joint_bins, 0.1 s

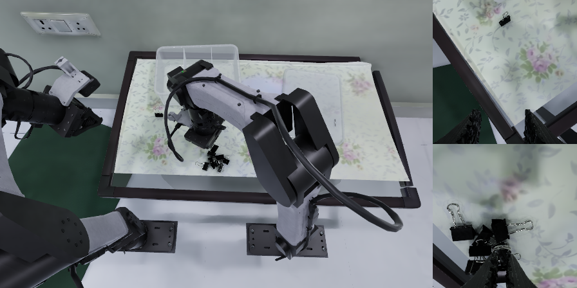R joints 40 114 85 -70 -1 -21, 251 15 62, -13 -9 -99, 87 -49 -7, 9. L joints 34 81 76 -77 26 67, 254 284 200, 34 -29 -89, -59 -81 4, 36. Camera 6 -13 662, 38 1 -93, 3 -100 0

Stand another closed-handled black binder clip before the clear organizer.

124 119 117 141 127 133 12 124 128 129 128 121 113 99
